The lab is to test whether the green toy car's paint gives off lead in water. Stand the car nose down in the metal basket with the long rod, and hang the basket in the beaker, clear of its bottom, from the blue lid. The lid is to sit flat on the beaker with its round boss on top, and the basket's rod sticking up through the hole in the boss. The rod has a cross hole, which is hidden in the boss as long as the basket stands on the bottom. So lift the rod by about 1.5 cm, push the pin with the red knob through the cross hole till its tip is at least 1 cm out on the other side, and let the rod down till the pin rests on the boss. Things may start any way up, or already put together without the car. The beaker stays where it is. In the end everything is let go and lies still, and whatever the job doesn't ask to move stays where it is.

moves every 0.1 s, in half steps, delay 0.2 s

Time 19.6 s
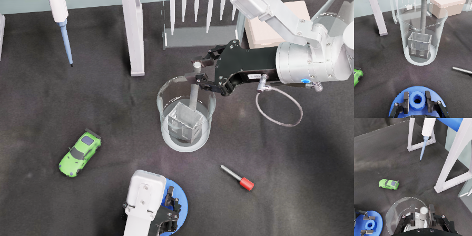C564 R504658347416549523532510594024e595631262 L491691311521551584597501476030e413649210

R500500500500500500476 L500502500498500500519
R500500498500500500486 L500500500500500500515
R500500500500500500489
R502500502500500500489
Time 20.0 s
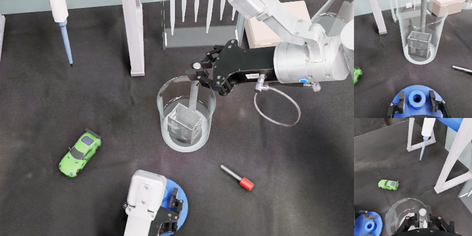C564 R503658347416549523532510594012e595631262 L491692311521551583597501475045e413649210

R502500500500500500489
hold
hold
L500498500
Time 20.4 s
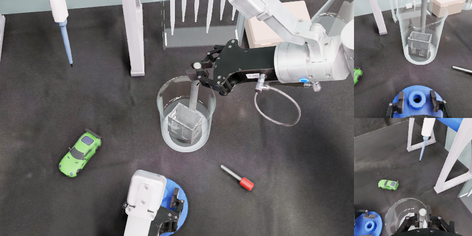C564 R503658348416549523532510594012e595631262 L491692311521551583597501475047e413649210

R500494500
R500490500
R500472500
R500454502
R500432504
R500422502
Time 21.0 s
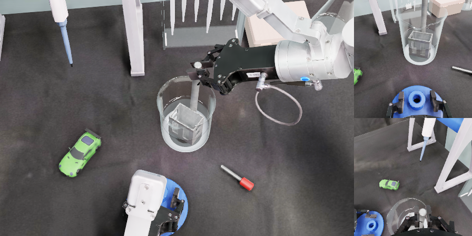C564 R503656347417550523532510594012e595630262 L491692311521551583597501475047e413649210

R500446502
R500448502
R500446500
R500440502
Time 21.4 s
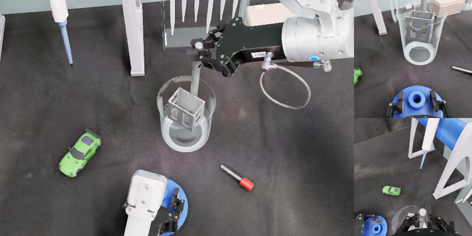C564 R504645347416550523532510594012e596627264 L491692311521551583597501475047e413649210

R500450502
R500460500
R498462500
R500470500
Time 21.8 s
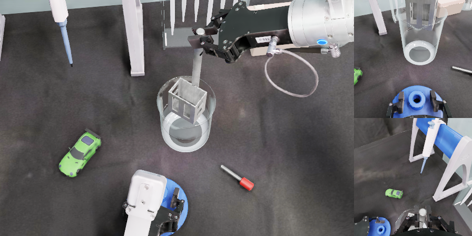C564 R504636347417550523532510594012e596624266 L491692311521551583597501475047e413649210

R500474500
R500478500
R500480500
R500480500
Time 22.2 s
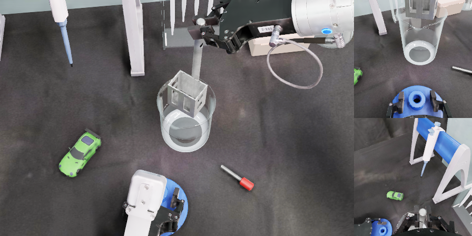C564 R504631347416550523532510594012e596622267 L491692311521551583597501475047e413649210

R500478500
R500482500
R500488500
R500492500
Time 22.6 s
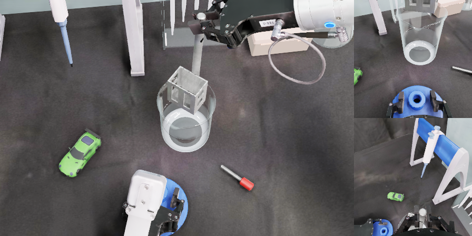C564 R504629347416550523532510594012e596621268 L491692311521551583597501475047e413649210

R500494500
R500494500
R500494500
R500496500
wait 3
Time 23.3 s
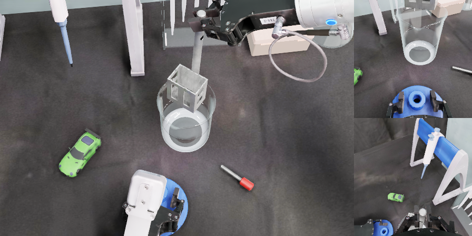C564 R504627347416549523532510594012e596621268 L491692311521551583597501475047e413649210

L498496494
L497490486
L490482471498502500500
L485474461496502502500
L474472480488506505511
L466472501481510509511
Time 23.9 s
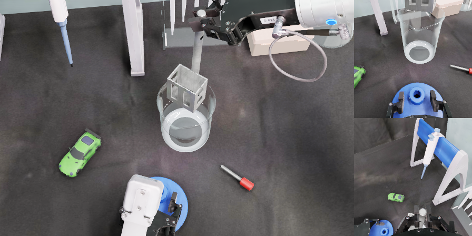C564 R504627347416549523532510594012e596621268 L490688308521552583597501475047e410647209

L451470534479512512507
L450478548473514512500
L445480558473514514500
L443482560473514514500
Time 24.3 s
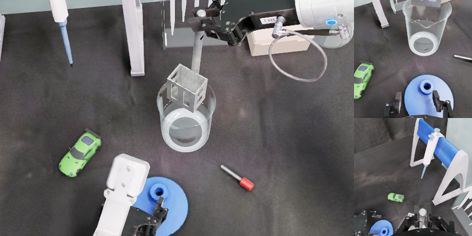C564 R504627347416549523532510594012e596621268 L483686307523567571594503467057e405643212

L443486560473514514500
L443486560473514514500
L449488556475514512500e487440591
L456488553477510512500e479418591
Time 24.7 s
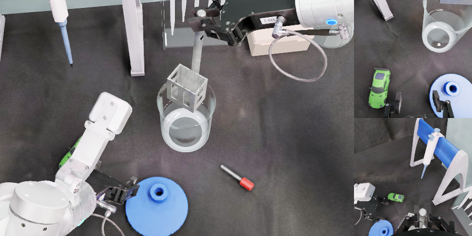C564 R504627347416549523532510594012e596621268 L472685317523583551589503455057e403637226

L459492541483508513500
L467490534487508509500
L472498524487506507500
L474496524489506507500
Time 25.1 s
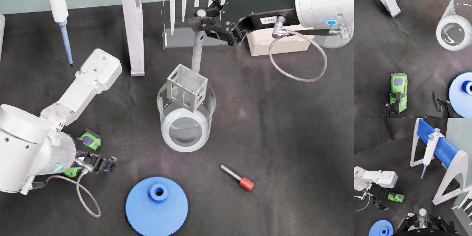C564 R504627347416549523532510594012e596621268 L465684325521591536585501448057e401624241

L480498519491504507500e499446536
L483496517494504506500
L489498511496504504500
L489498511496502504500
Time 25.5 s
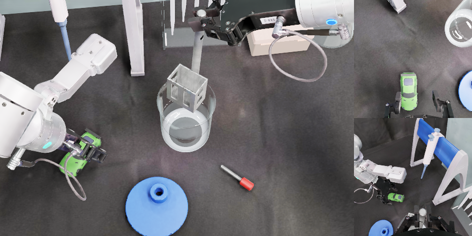C564 R504627347416549523532510594012e596621268 L460683328518594528583500445057e400614249

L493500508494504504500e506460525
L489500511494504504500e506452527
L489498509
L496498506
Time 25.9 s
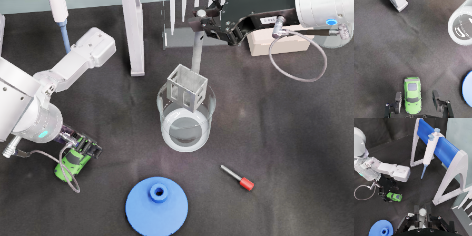C564 R504627347416549523532510594012e596621268 L459683330517596523582499443057e400608252

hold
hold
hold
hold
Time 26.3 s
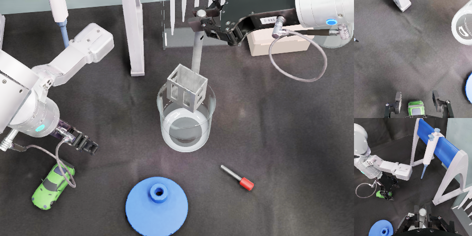C564 R504627347416549523532510594012e596621268 L457683331516596523582500442057e401605254

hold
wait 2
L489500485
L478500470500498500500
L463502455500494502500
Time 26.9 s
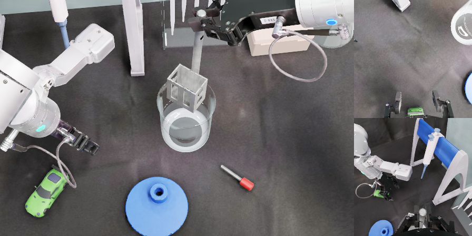C564 R504627347416549523532510594012e596621268 L458683330516596523581500442057e400605253

L464502453e461474465
L467502457498496500500e464464471
L466498469
L474498476
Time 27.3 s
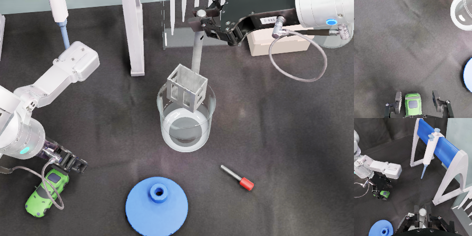C564 R504627347416549523532510594012e596621268 L452683322516596522583499444057e394603247

L481500482
L485502485502498500500e489474491
L489502485e490470495
L483498489
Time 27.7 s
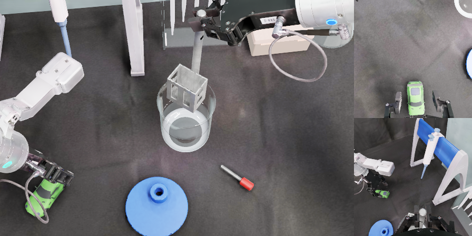C564 R504627347416549523532510594012e596621268 L448683318516596523584499445057e390600243

L487496491
L489500487500498502500
L489500487
L493500491e496478500
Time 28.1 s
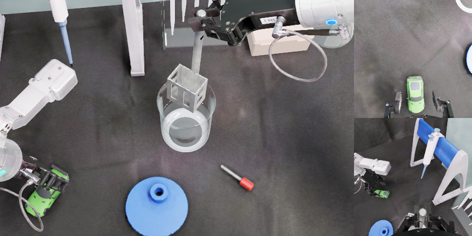C564 R504627347416549523532510594012e596621268 L446683315515596523584500446057e388596242

L494502496e500478504
L496498502
hold
hold
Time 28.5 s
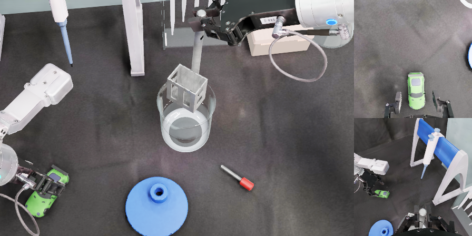C564 R504627347416549523532510594012e596621268 L445683314514596523584500447057e388593241

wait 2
L502508500
L502516502
L504536506
L505552508
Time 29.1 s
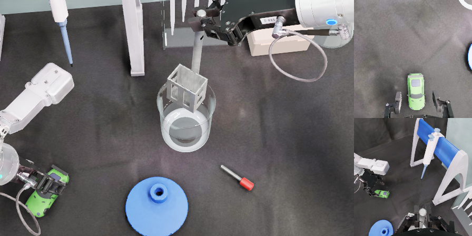C564 R504627347416549523532510594012e596621268 L445684314515596523584500446057e388594242

L506554506498498500500
L504548506e516506521
L502536506e515500519
L500524504
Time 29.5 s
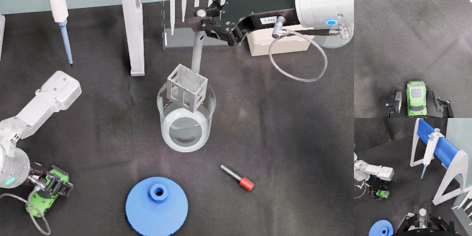C564 R504627347416549523532510594012e596621268 L447692316515596523585500447057e391596245

L500512504
L500506500
L500504500500500500468
L498502500500500500468
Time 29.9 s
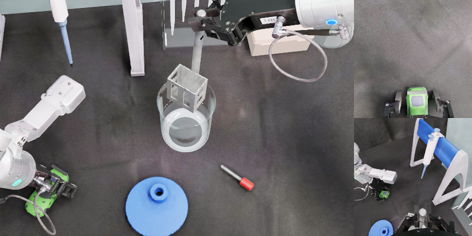C564 R504627347416549523532510594012e596621268 L447696317515596523585500447057e392597247

L498502500500500500478
L498502500500500502487
L498494500500500500487
L498488498500500500487
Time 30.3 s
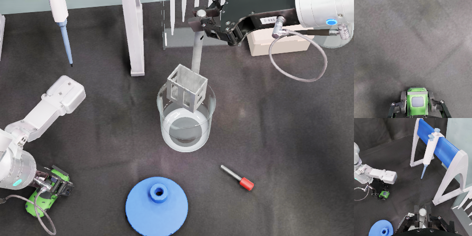C564 R504627347416549523532510594012e596621268 L447696317515596523585500447040e392597247

L498472500
L500458504e494472498
L501460508e496472500
L498472506
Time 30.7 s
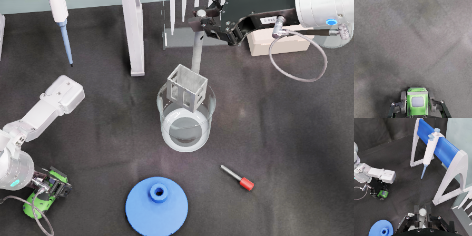C564 R504627347416549523532510594012e596621268 L447694316515596522585499447040e392595247

L498486502
L498494502
hold
hold
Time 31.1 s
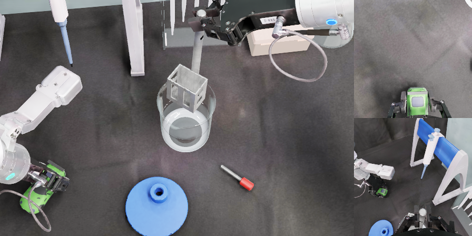C564 R504627347416549523532510594012e596621268 L447689317515596523585500447040e391592246

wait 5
R487494491498498500490 L506492500504500498490
R475490482496494502490 L510484501510500495490
R453488466492488503490 L518470503517498489490
R441496455488484503490 L520462506521498488490
R438498453488482505490 L522460506521498488490
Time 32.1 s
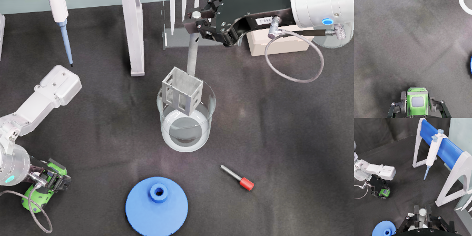C564 R501626345415549520529512595012e595621269 L448687317517595528585500447040e390592244

R445504460488484505490 L528452504527498484490
R449508464490488503490 L534444505534498481490
R468506477494492502490 L536442501534496479490
R487502489 L536442501534496479490
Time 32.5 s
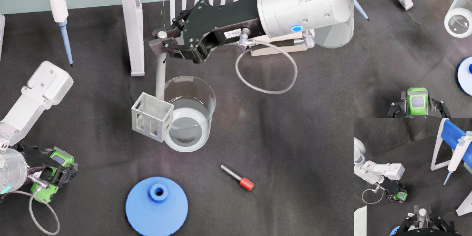C564 R490626337412548507519521596012e590621271 L453677319526585545586501449040e385592236

R498502500 L536440501534498481490
L534442501534498481490
L536442501534498479490
L536444499534496479490
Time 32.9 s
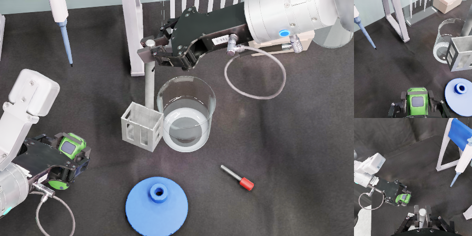C564 R487627335412547504516523596012e588621272 L461664320536566566587501451040e381593228

L536446499534496481490
L536448497532498480490
L536448499532498478490
Re508492501 L538446499532498478490
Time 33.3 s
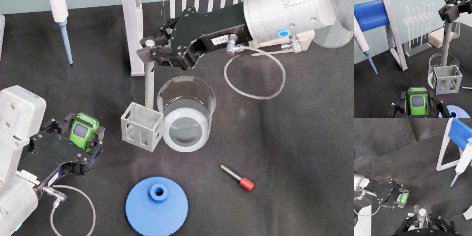C564 R487627335412547503516523596012e588621272 L467651322542541581589501454040e380595224

Re508490501 L540448497532500480490
R504502502 L540448497534500481490e514538521
L538450501534498481490e520544528
L536458501530498480490
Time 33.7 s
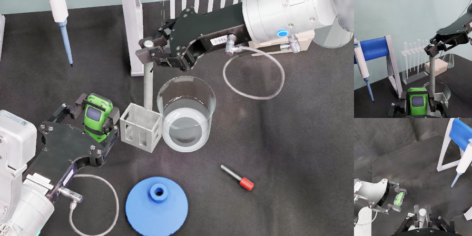C564 R487627335412547503516523596012e589620272 L474638322544513589590499455040e382598227

L526476500517500487490
L526486502519498487490
L528482504525498484490
L528496500517500487490
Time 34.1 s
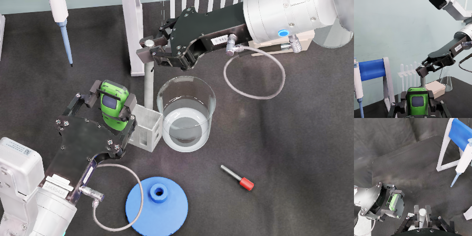C564 R487627335412547503516523596012e589620272 L479629323543490590590497457040e385605232

L517506507508500495490
L515510511506500496490
L513508511506500496490
L513508509504500496490
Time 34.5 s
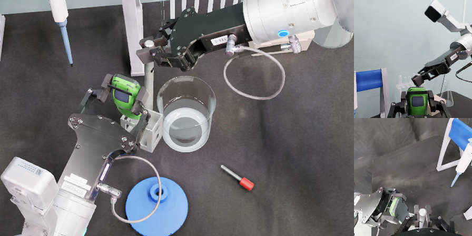C564 R487627335412547503516523596012e589620272 L483628324541477589590496457040e390611237

L509504507504500496490
L509506507
L507508509
L507506509
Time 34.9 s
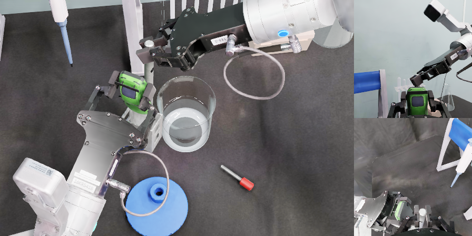C564 R487627335412547503516523596012e589620272 L485630326540474588590495457040e393614240

Re508492501 L504502504
Re508492501
hold
hold
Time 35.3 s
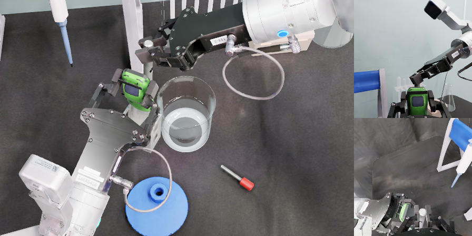C564 R487627335412547503516523596012e590619272 L486631327540474588590495458040e394615241

hold
hold
hold
hold
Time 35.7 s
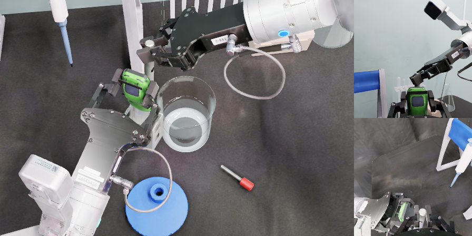C564 R487627335412547503516523596012e590619272 L486631327540473588590495457040e394615241

hold
hold
L502504500498500502490
L502506498496500504490
L504514500487500507490
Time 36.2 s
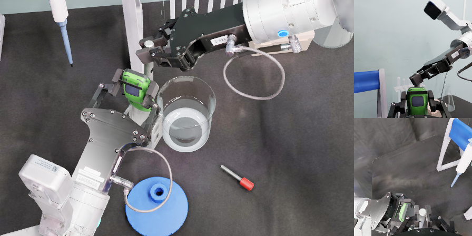C564 R487627335412547503516523596012e590619272 L486631327540474588590495457040e394614241

L504522504481502511490
L506524504479502512490
L504526506479500512490
L502524500487500507490
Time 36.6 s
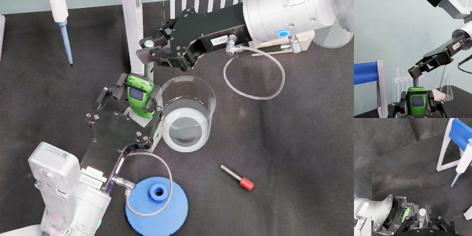C564 R487627335412547503516523596012e590619272 L487635328542486590590496457040e393613241

L498522496
L498524496498500502490
L500522496
L500518496
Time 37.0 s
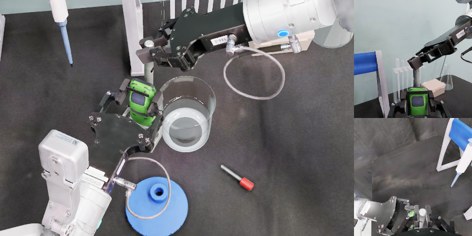C564 R487627335412547503516523596012e590619272 L487640328542494591591496458040e392612241

L498518496
L498518496
L498512496
L498512496
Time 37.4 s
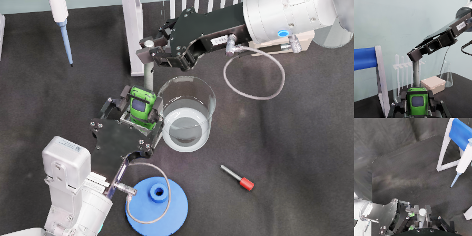C564 R487627335412547503516523596012e590619272 L487643327542495591591496458040e393613241

L498512498
L500510498500500500520
L500504498500500500520
L500502498500500500516
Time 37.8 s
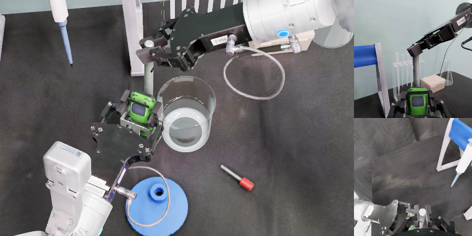C564 R487627335412547503516523596012e590619272 L487645327542495591591496458041e393613241

hold
hold
hold
hold
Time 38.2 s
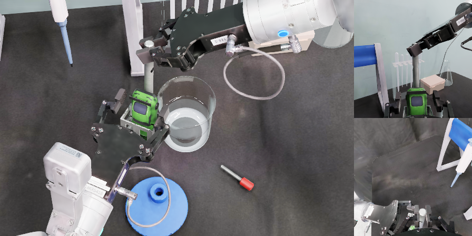C564 R487627335412547503516523596012e590619272 L487645327542495591590496458058e393614240

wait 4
L495502492
L491502481
R513498509506502498490 L481504462
R525496516510502497490 L474504446
R546494528518502495490 L476514448492498503490
R557492535525500494490 L483522457486496505490
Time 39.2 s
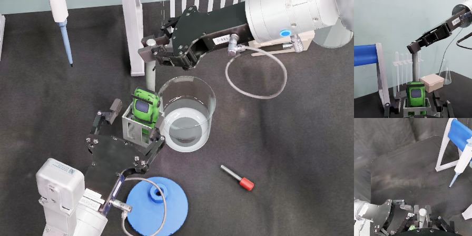C564 R488627336412547505516521596012e591618272 L485645321542494590590496457058e391613238

R554494532521502494490 L492518469490498503493
R542494525516502495490 L500536476479496506500
R536496521514500495490 L506554476469492512500
R523498512508500497490 L516556475467492513500
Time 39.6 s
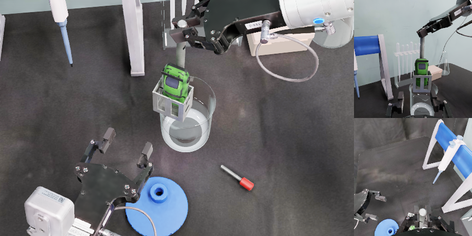C564 R498625342414549513518506598012e597616270 L482650314540503591591496460049e388612233

R508500505 L520556476465492513500
L520554477465492511500e521522518
L520550479467492511500e525526518
L518552479467492511500
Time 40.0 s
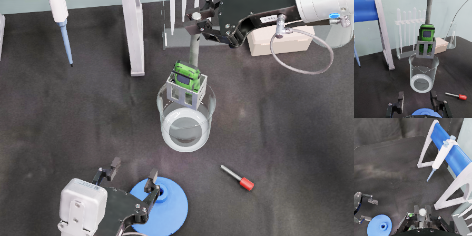C564 R502624344414550515518501598012e599614270 L484663309532531590594496467049e390613236

L520544481471494510500
L515530489481494507500
L511524493485496507500
L509526493483496507500
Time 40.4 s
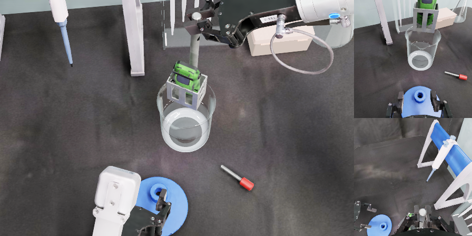C564 R502625344415550515518500598012e599614270 L487674305524552582596498474049e395618240

L508520495488496505500
L506514498492498503500e512516501
L504514496492498501500e508514499
L502512496492496501500
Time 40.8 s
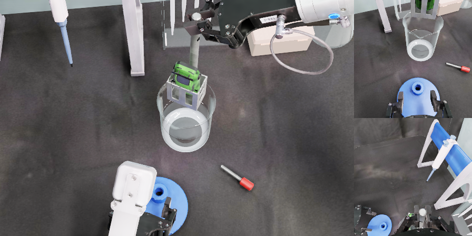C564 R502625344415550515518500598012e599615270 L488679303519561577597500476049e399620243

L504510496492498501500
L504510498492498501500
L504510498494498504500
L504504500
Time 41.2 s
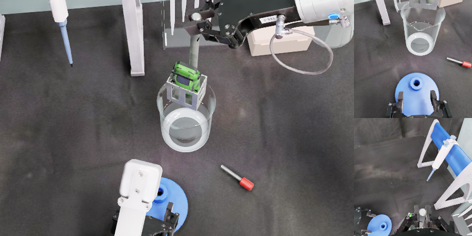C564 R502625344415550515518500598012e599615270 L489682302517566573598499478049e400622244

Re506492500
Re506492500
R504498500
hold
